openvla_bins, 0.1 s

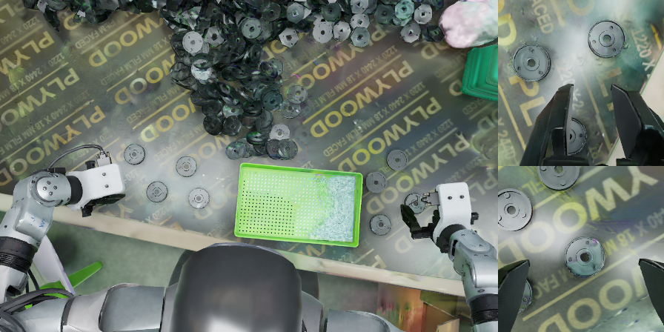R 345 80 823, -6 -39 92, 100 -7 3, 82. L -249 41 809, 46 0 89, 22 97 -12, 29. Camera 878, 2 -10 -99

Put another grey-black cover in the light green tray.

128 128 128 128 128 128 255 127 128 128 128 128 129 157
